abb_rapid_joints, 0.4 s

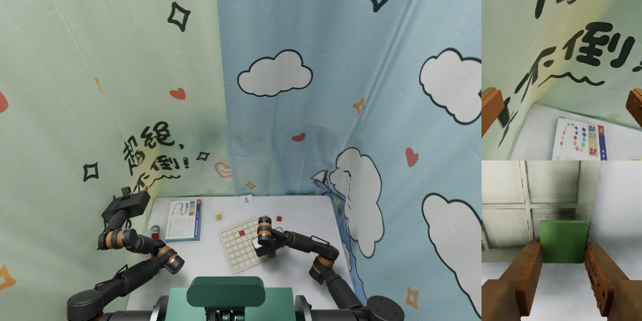R joints 144 -97 25 94 57 -126 -116, 329 -158 29, -8 -16 -98, 38 -92 12, 23. L joints -129 -110 123 -152 44 130 -8, 468 399 351, 91 5 -41, 16 -96 22, 72. Camera -71 -40 1174, 64 2 -76, 0 -100 -2
T_ROB_R: MoveAbsJ [144.4,-96.7,25.1,93.9,56.6,-125.8,-116.4], vmax, fine, tool0;
T_ROB_R: g_MoveTo 23.4;
T_ROB_L: MoveAbsJ [-129.0,-109.7,122.6,-151.7,44.4,129.6,-8.3], vmax, fine, tool0;
T_ROB_L: g_MoveTo 72.0;

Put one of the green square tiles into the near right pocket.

T_ROB_R: MoveAbsJ [144.5,-97.0,24.6,92.3,56.2,-124.7,-116.8], vmax, fine, tool0;
T_ROB_R: g_MoveTo 18.1;
